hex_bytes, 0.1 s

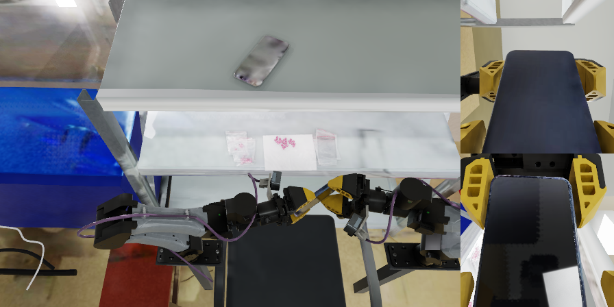R 227 803 343, -98 1 21, -1 -100 0, 92. L 171 808 321, 97 -2 24, -2 -100 0, 76. Camera 993, -3 86 50, 100 3 0

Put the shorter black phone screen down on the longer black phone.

8067FA7E98008008000008088027F9800800800A11
